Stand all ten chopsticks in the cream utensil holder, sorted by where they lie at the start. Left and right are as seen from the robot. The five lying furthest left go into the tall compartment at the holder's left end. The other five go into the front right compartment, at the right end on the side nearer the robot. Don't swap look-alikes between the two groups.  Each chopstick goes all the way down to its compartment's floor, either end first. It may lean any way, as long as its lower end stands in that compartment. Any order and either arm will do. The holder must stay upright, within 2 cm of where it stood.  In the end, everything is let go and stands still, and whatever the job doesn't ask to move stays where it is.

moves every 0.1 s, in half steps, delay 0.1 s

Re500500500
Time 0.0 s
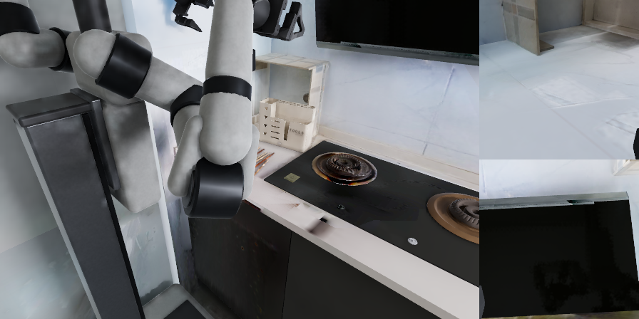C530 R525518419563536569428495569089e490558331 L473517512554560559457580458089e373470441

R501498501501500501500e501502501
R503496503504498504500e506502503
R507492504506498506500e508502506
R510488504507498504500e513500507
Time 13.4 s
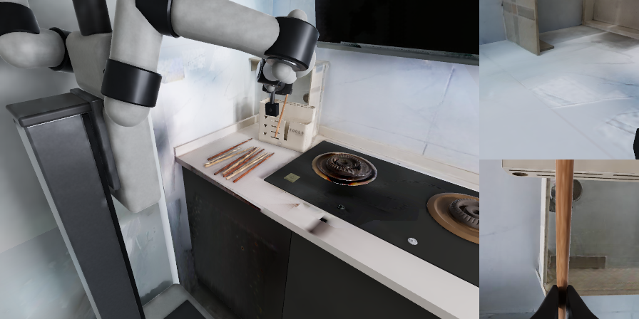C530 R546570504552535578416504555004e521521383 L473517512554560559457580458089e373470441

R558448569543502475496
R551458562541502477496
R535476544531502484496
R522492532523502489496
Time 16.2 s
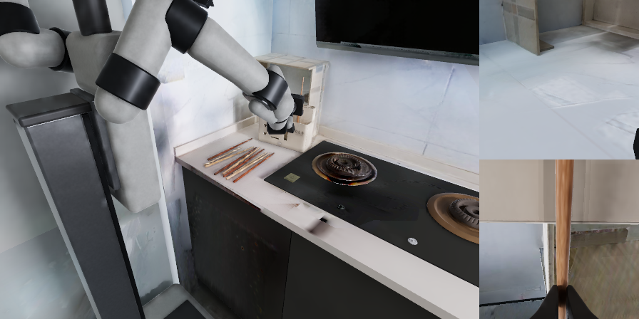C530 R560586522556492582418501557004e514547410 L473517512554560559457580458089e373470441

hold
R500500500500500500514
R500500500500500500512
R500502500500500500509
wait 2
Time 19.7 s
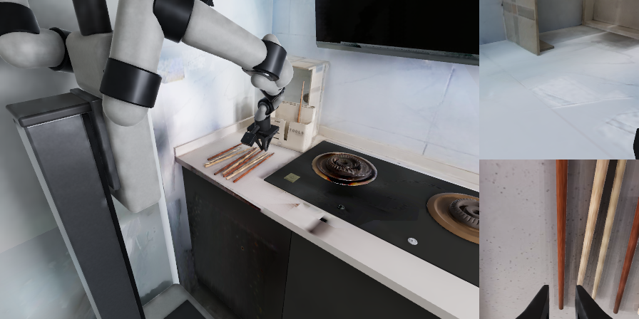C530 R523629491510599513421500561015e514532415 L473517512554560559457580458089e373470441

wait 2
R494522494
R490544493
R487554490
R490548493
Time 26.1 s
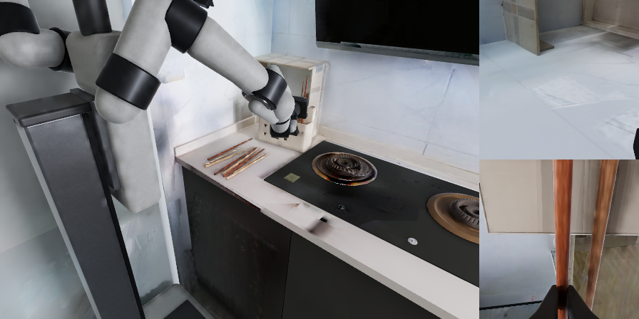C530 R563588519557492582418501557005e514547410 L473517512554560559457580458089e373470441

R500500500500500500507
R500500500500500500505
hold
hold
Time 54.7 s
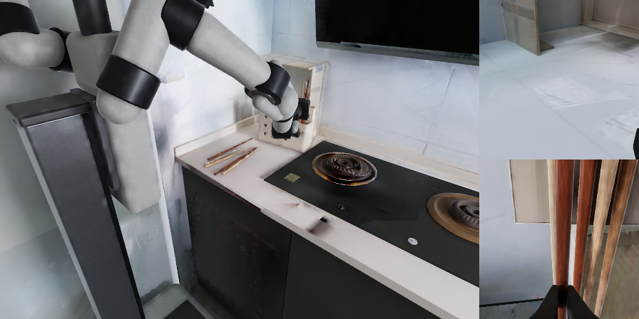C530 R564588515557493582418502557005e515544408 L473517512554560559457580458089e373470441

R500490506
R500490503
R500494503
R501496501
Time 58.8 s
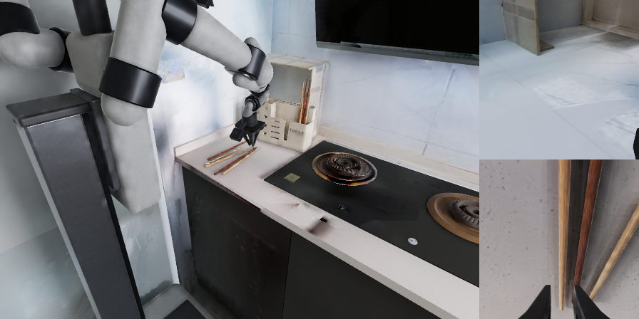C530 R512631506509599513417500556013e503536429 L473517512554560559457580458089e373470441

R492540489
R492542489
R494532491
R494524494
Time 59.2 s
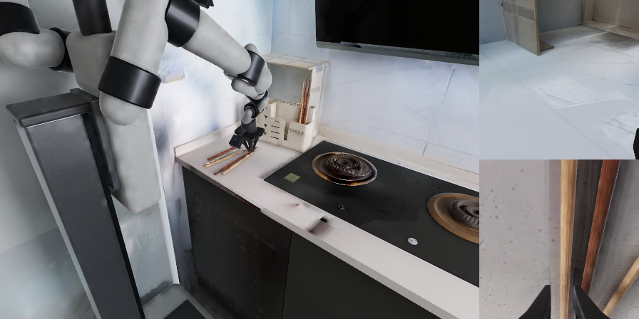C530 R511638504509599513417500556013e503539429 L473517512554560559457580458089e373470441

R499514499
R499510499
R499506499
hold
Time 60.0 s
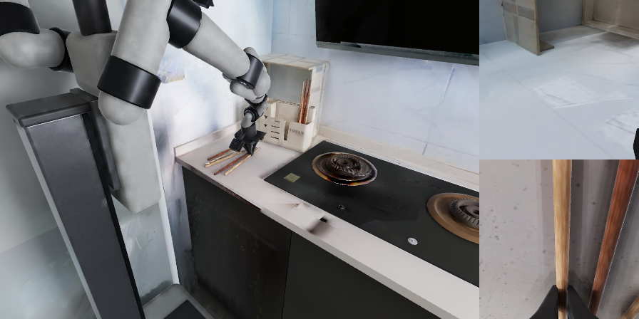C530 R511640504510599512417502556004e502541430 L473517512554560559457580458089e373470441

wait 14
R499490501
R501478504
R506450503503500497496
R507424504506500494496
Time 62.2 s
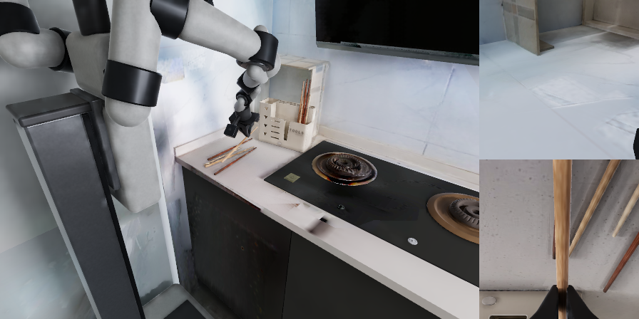C530 R508619508519593531416499555004e510527419 L473517512554560559457580458089e373470441

R536368526534504472496
R533374529534502472496
R533378537534502472496
R536378540536502471496
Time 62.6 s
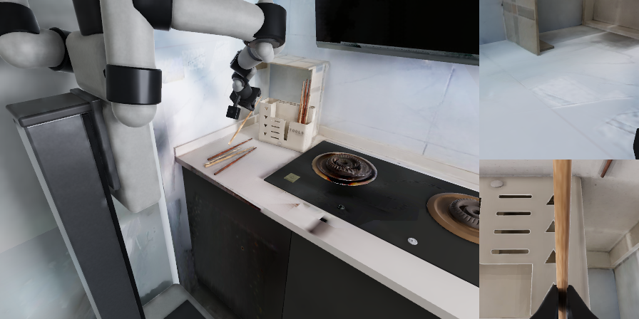C530 R513593515534578553417499556004e513514411 L473517512554560559457580458089e373470441

R536382546539502471496
R534384550540502470496
R536392554540502470496
R532398559542502468496
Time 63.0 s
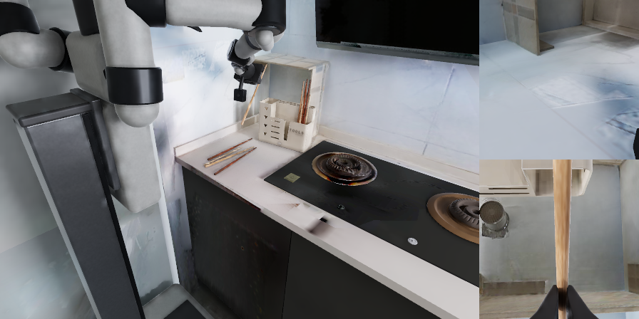C530 R519573524547555569417499556004e512509409 L473517512554560559457580458089e373470441

R533410560542502468496
R527422560542500468496
R525446551537500472496
R520468544533500477496
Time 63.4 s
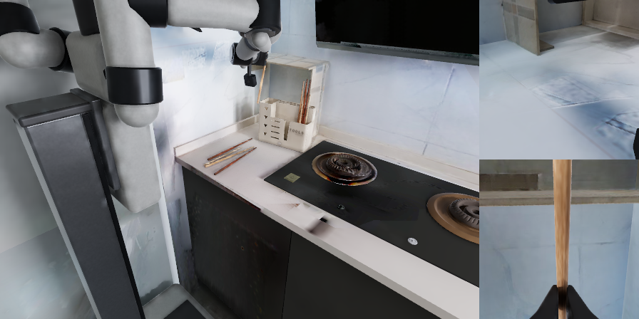C530 R526551537556518581418500557004e510510414 L473517512554560559457580458089e373470441

R512486533524500482496
R507494524519500488496
R498512513509500494496
R496526504
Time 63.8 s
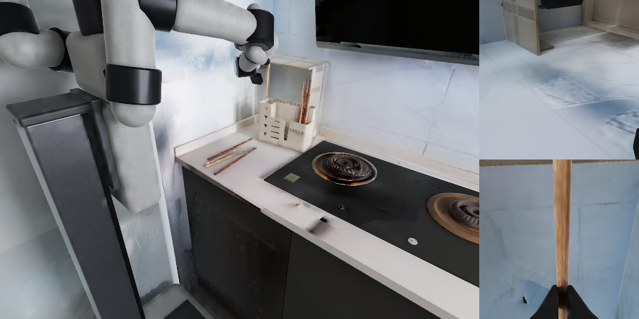C530 R530546544557493582418500557004e508519421 L473517512554560559457580458089e373470441

R493542501
R496554499
R497572497
R497580500
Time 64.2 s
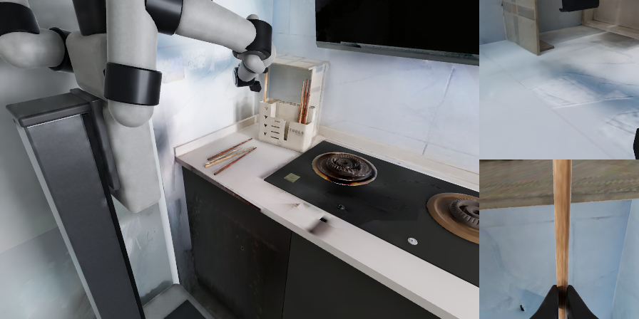C530 R528555545556492582417500556004e507525423 L473517512554560559457580458089e373470441

R497584503
R493584504
R493584504
R494582506
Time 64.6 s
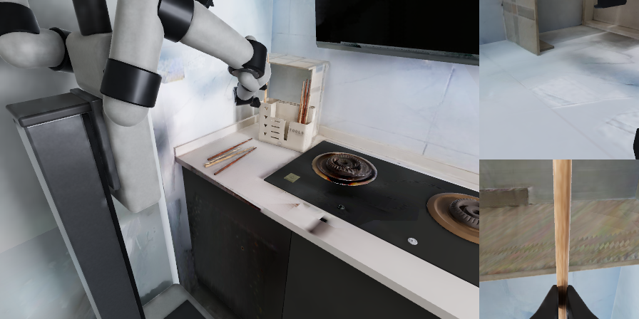C530 R528569545557492582418500557004e505534427 L473517512554560559457580458089e373470441

R500570503
R504558501
R508536500
R510522499
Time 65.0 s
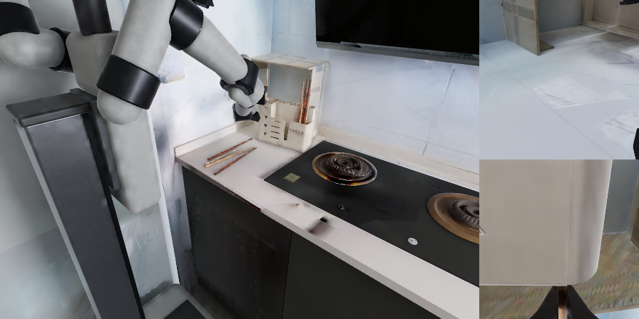C530 R528585546557493582418501557004e500545430 L473517512554560559457580458089e373470441

R507510499
R506500500
R501496501
R501496501
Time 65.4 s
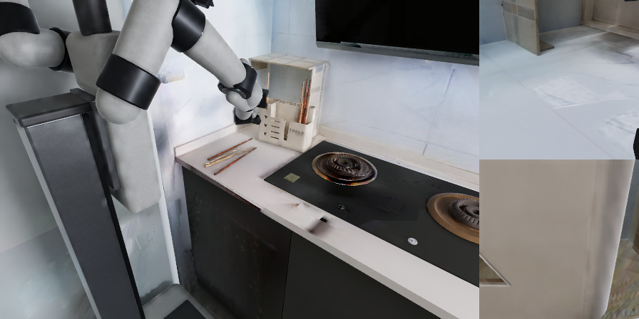C530 R529587545557493582418501557004e499547430 L473517512554560559457580458089e373470441

R503496500
R503496500
R504498499
R503498500
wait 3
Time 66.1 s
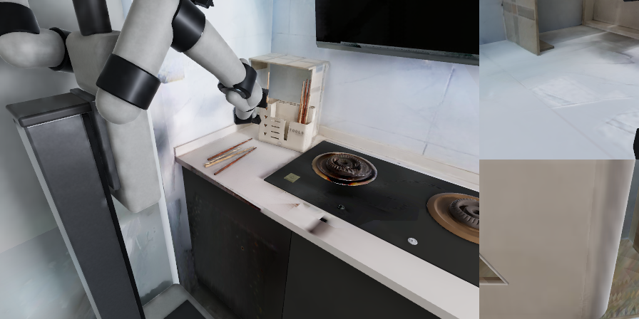C530 R529587546557493582418501557004e499547431 L473517512554560559457580458089e373470441

hold
R500500500500500500514
R500500500500500500512
R500500500500500500509
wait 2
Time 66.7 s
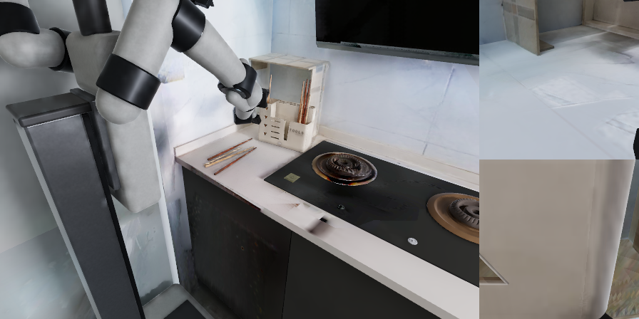C530 R529587546557493582418501557015e499547430 L473517512554560559457580458089e373470441

hold
R486500480497500503500
R471500458493500504500
R459504431477502514500
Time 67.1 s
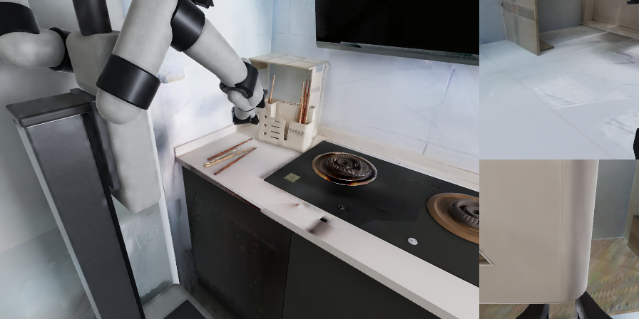C530 R525587544556495583417500556015e501545428 L473517512554560559457580458089e373470441

R466506413463506525500
R466514413457504528500
R472526419456504526500
R474544425454502527500
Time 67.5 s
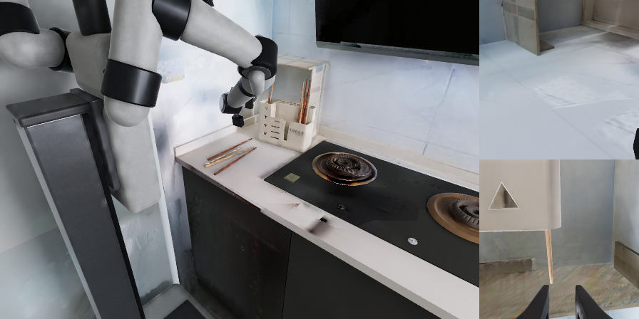C530 R515590529554525580418498557015e511531417 L473517512554560559457580458089e373470441

R476552429456502529500
R481552440456502529500
R481550449457502530500
R484552457458502529500
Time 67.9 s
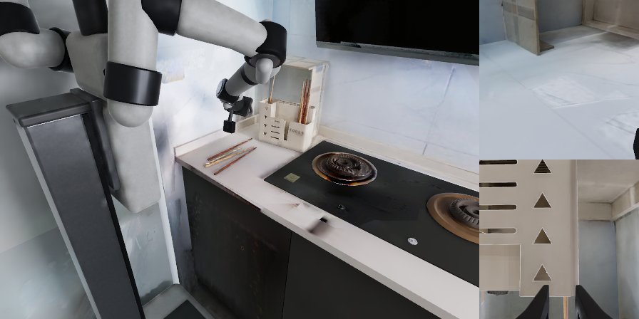C530 R510601515547560565419499559015e514524411 L473517512554560559457580458089e373470441

R484560460457500530500
R489564469457500530500
R492564474457502530500
R481572480457500533500
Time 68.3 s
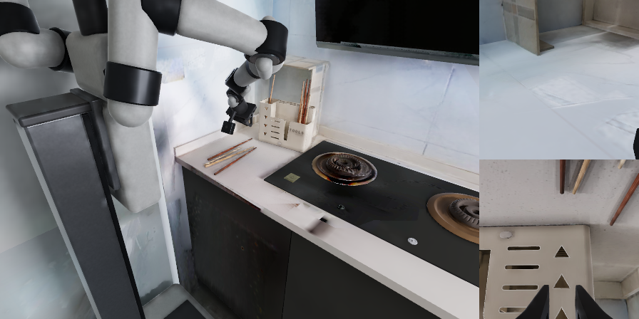C530 R509610508535582545420501560015e514523412 L473517512554560559457580458089e373470441

R480574486457498533500
R485562490466500528500
R480548494473500524500
R479540495484498512500
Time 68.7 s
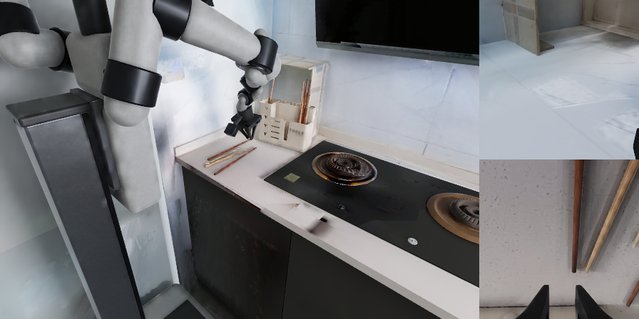C530 R509624505515597516421502562015e509531422 L473517512554560559457580458089e373470441

R480536497494498506500
R485524493
R492512494
R496504496
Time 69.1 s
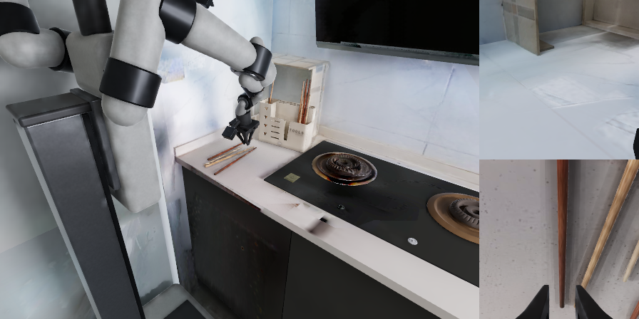C530 R506629505510599512421500561015e507535425 L473517512554560559457580458089e373470441

R497502497
R497502497
R497504497
R497504497
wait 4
R493520496
R489540494
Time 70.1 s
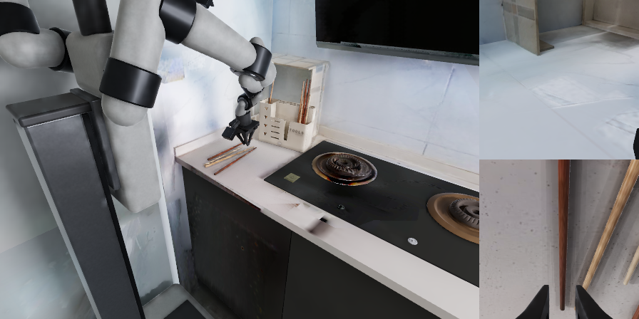C530 R506630504510599512420501561015e507536425 L473517512554560559457580458089e373470441

R489548491
R494542491
R500526497
R501518499
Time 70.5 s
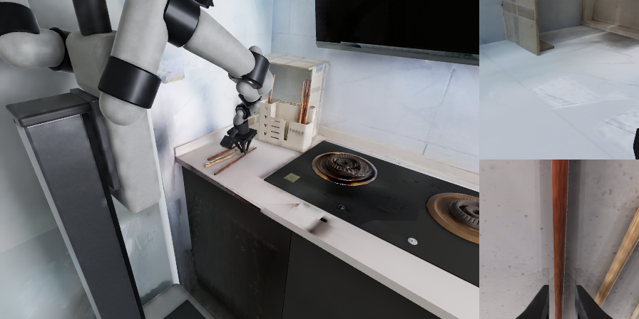C530 R504638503510599512420501560015e506540426 L473517512554560559457580458089e373470441

R503512500
R503508500
R503504500
hold
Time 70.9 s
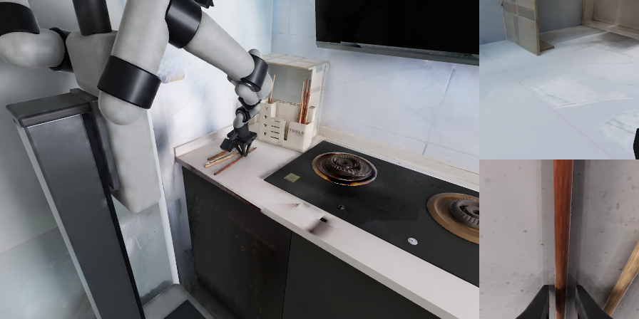C530 R504640502510599512420501560015e505541426 L473517512554560559457580458089e373470441

R504500501501502499485
R504500501501502499485
hold
hold
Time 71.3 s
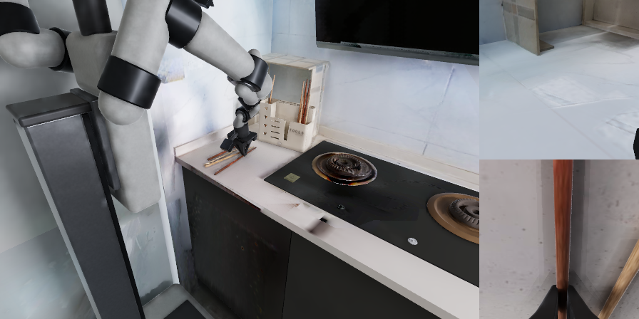C530 R504640502510599512421501561005e505541426 L473517512554560559457580458089e373470441

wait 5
R501488501
R503476503
R501450504503498497496
R510426504506500494496
R518398510523500483496
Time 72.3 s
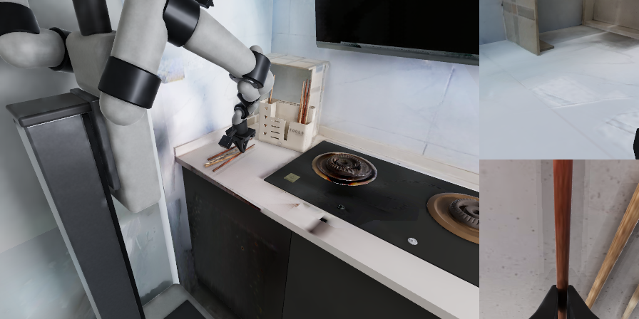C530 R503635503510599513420500560005e507537424 L473517512554560559457580458089e373470441

R524380513534500472496
R528370515536500471496
R536368523534502472496
R539368529534500472496
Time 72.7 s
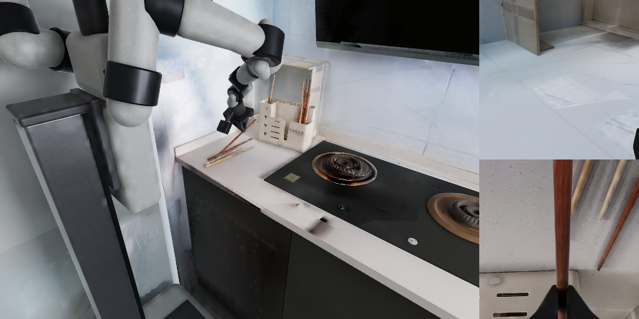C530 R505612507525590535420499560005e513524414 L473517512554560559457580458089e373470441

R538372533534500472496
R540376539536500471496
R542378543536500471496
R543384547536500471496
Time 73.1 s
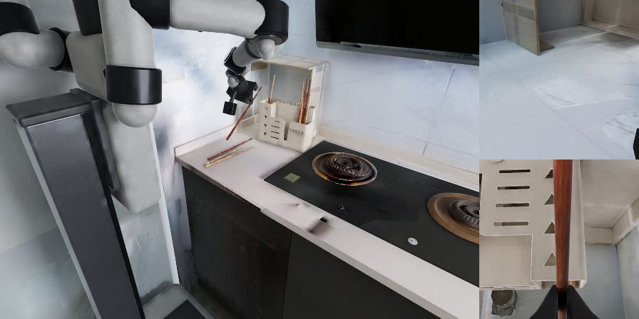C530 R512587515540572557419499559005e514513408 L473517512554560559457580458089e373470441

R543384553539498471496
R543388559542498468496
R546392562543498470496
R548406562543500470496
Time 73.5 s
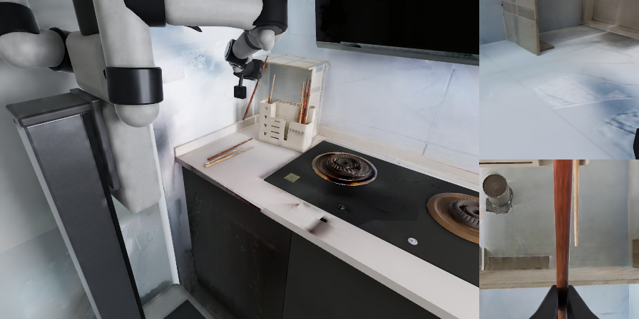C530 R522564525553543573419500559005e513509408 L473517512554560559457580458089e373470441

R537416564542498468496
R527442557537496472496
R525464549534496475496
R518484536524498482496
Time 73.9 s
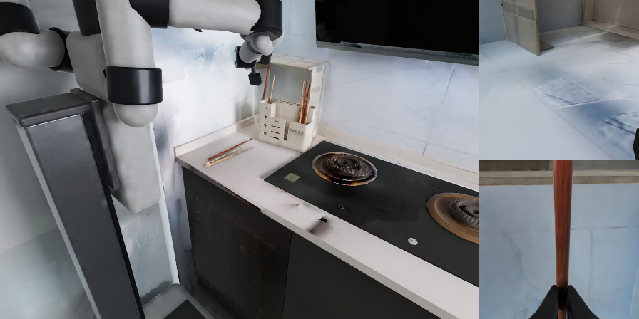C530 R531547537558506581419501558005e511513414 L473517512554560559457580458089e373470441

R508498526519498488496
R495508515510498493496
R490526507
R490542504
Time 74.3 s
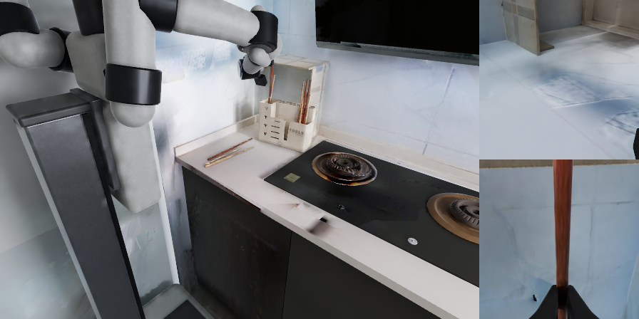C530 R533547541557492582418501557005e510520419 L473517512554560559457580458089e373470441

R494554503
R496572501
R496580501
R496582501
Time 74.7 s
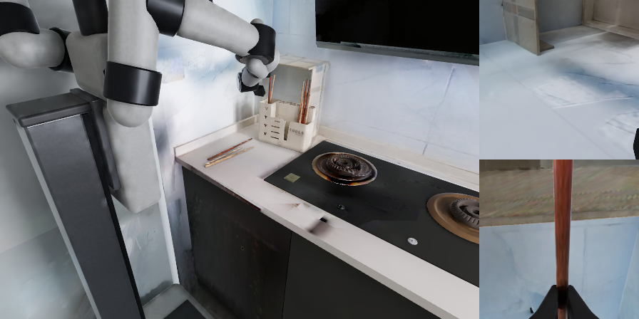C530 R532558542557492582418501557005e509527421 L473517512554560559457580458089e373470441

R497582503
R497582503
R499582504
R499570504
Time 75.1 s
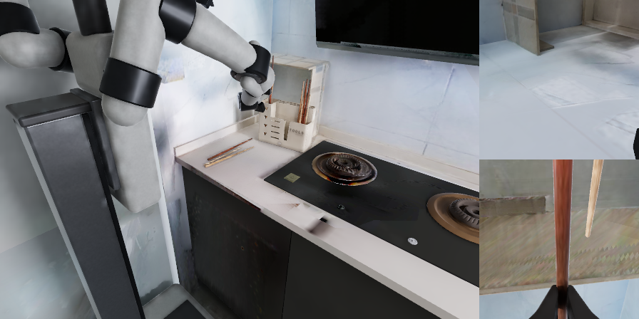C530 R533572542558492581419501558005e507536424 L473517512554560559457580458089e373470441

R501558501
R506534503
R510522502
R504508501
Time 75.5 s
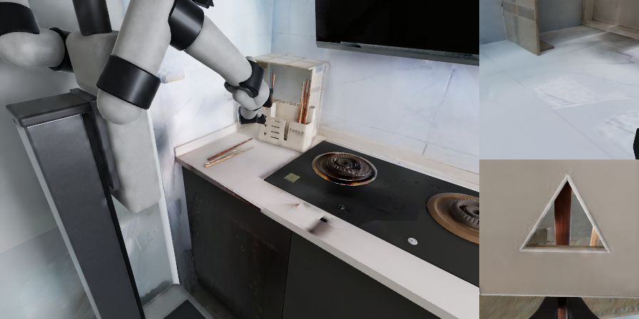C530 R534586541557493582418502557005e503545427 L473517512554560559457580458089e373470441

hold
R499496504
R499496504
R499496504
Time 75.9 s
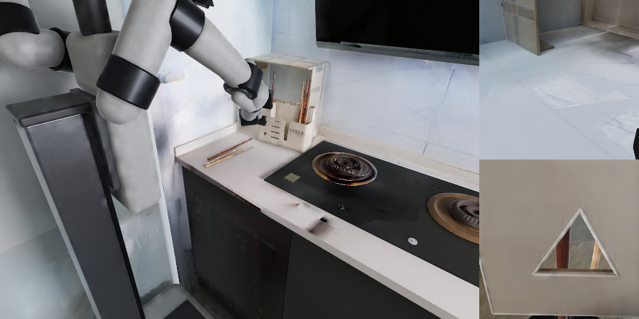C530 R534587541557493582418501557005e502546427 L473517512554560559457580458089e373470441

hold
hold
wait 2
R500500500500500500514
R500500500500500500511
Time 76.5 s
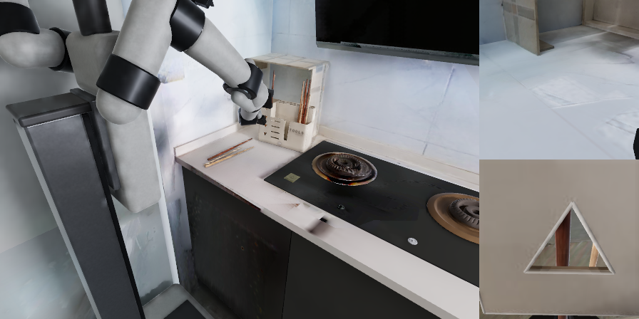C530 R534586542557493582418501557005e502546427 L473517512554560559457580458089e373470441

R500500500500500500508
hold
hold
hold
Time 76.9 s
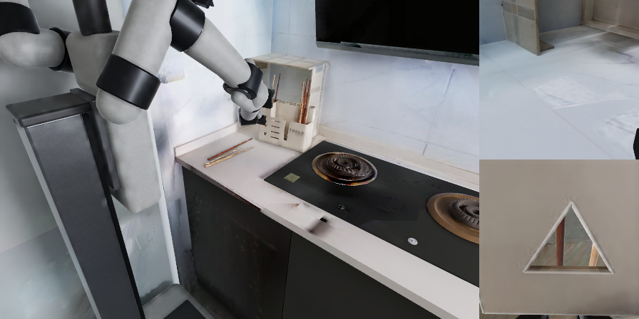C530 R534586542557493582418501557014e502546427 L473517512554560559457580458089e373470441

R486500480496500504500
R472500460493500507500
R461504437478504518500
R470504420466510528500
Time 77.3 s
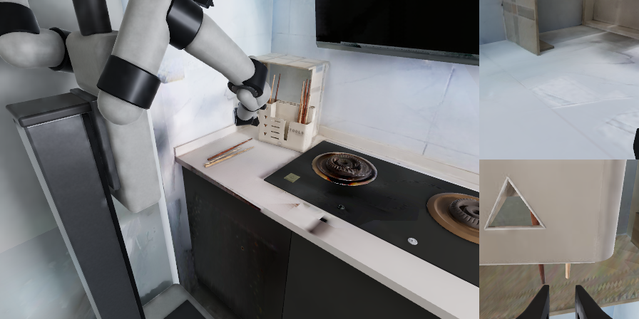C530 R527587538556500583417498556014e506543423 L473517512554560559457580458089e373470441

R466512424460510530500
R467526432460510530500
R464544440458508532500
R466550447458508532500
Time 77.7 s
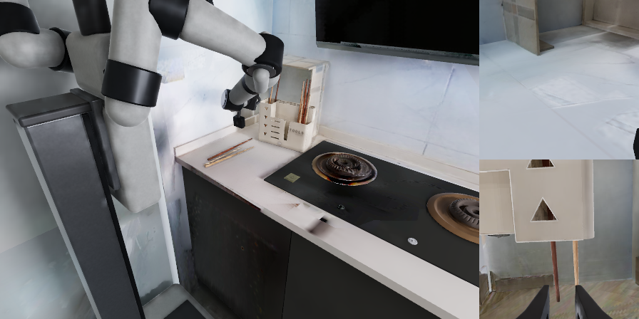C530 R519591525557530577421495561014e513530414 L473517512554560559457580458089e373470441

R467550457460508533500
R467550465460508533500
R469556471460508533500
R471562475460508533500
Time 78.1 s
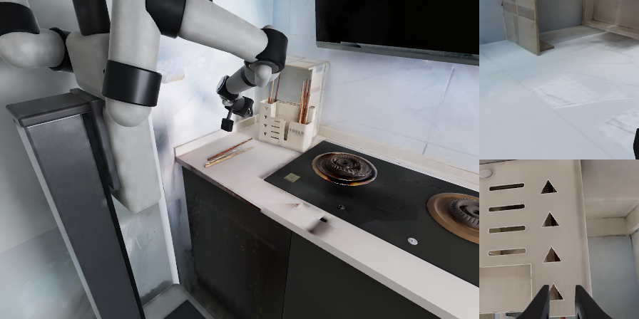C530 R510603516547567557426495567014e514528413 L473517512554560559457580458089e373470441

R475568483460508533500
R471574484458506535500
R475574488458506535500
R478574491460506536500
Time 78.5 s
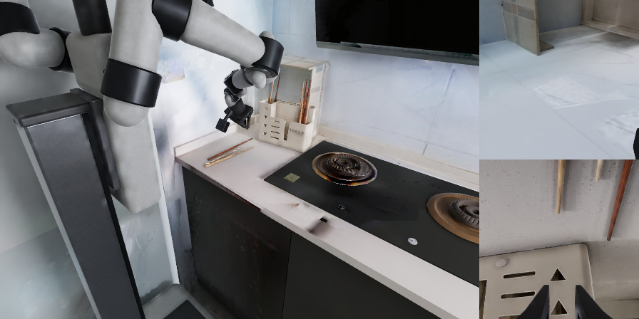C530 R506616512530590532431497573014e512532418 L473517512554560559457580458089e373470441

R480562494467504529500
R480550494473502524500
R480538494486500514500
R482534493496500504500
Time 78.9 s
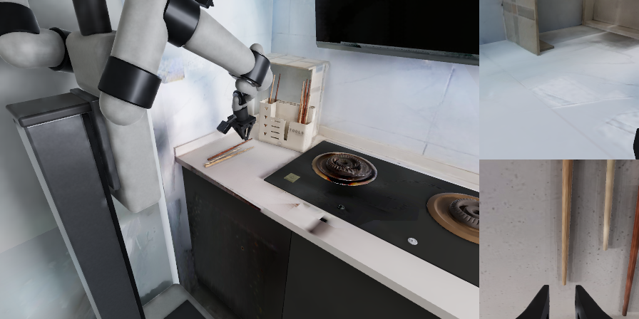C530 R505628511514598512435500576014e506539427 L473517512554560559457580458089e373470441

R487522493
R492510497
R496500501
hold
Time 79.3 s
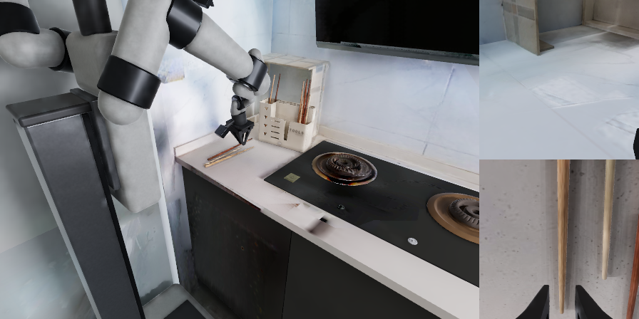C530 R503632510512599510435500576014e504541428 L473517512554560559457580458089e373470441

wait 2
R494512497
R492526491
R489536491
R489542488
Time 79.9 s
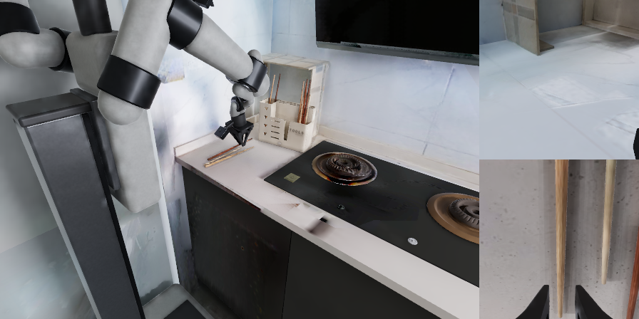C530 R502634510513599511434500575014e504542428 L473517512554560559457580458089e373470441

R492532491
R496524493
R499514496
R499512496
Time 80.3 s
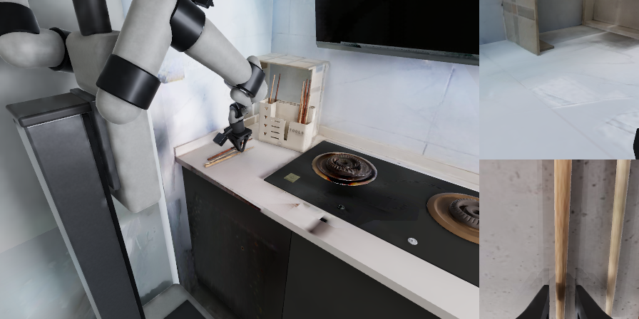C530 R501639509512599510434500575014e503545428 L473517512554560559457580458089e373470441

R500506497
R500504497
R500504497500500500485
R500504497500500500485
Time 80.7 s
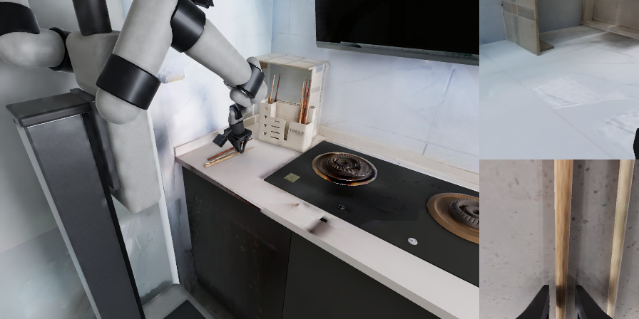C530 R500640509512599510434500575009e503546428 L473517512554560559457580458089e373470441

R500504497
R500504497
R500502497
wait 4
R501490501
R506478503
R506448506503500497496
R510422507506500494496
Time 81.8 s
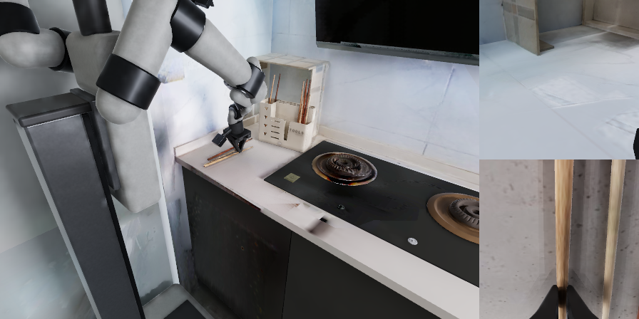C530 R499639509512599511434500575004e504544427 L473517512554560559457580458089e373470441

R520392514520498481496
R528376515533496468496
R529368516535494467496
R541362522533496468496
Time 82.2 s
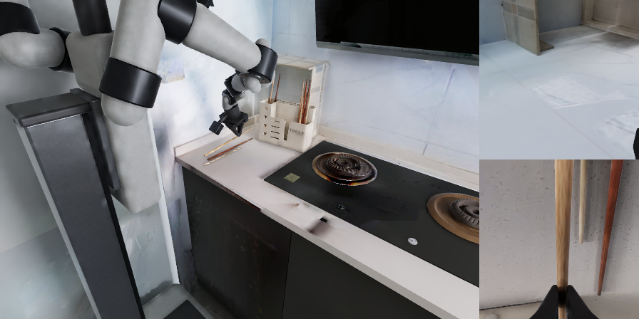C530 R499622510521595523432497573004e510535421 L473517512554560559457580458089e373470441

R543362530533496468496
R543366533533496468496
R543370539535496467496
R543370542535494467496
